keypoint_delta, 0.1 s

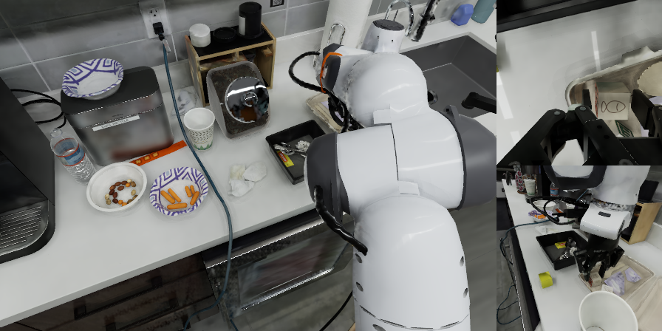R 311 725 672, 0 100 -1, -22 1 98, 46. Camera 759, 0 80 60, 100 0 0

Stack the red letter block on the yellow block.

R502504505502500497501500506
